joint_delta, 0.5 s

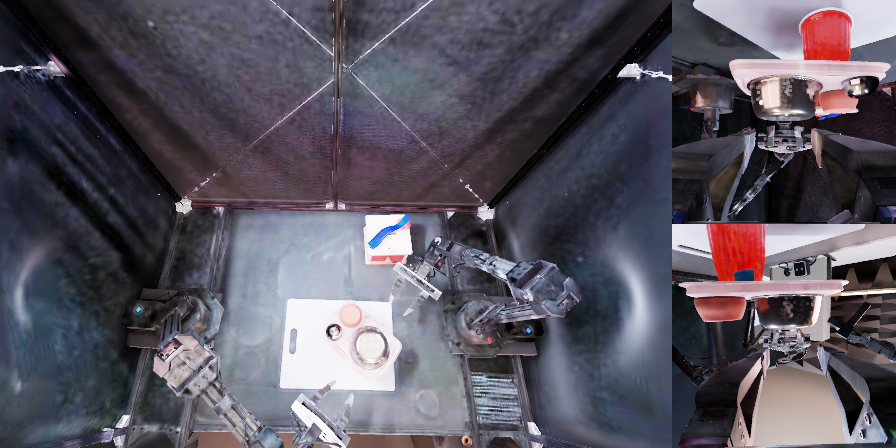R joints -52 -6 51 -114 -87 -138, 23 -190 184, -75 57 -34, -60 -80 0, 44. L joints -40 35 -23 57 89 78, -195 -26 207, 67 -52 -53, 61 79 0, 44. Camera -164 3 1142, 42 -1 -91, 1 -100 1

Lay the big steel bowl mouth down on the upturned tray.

done
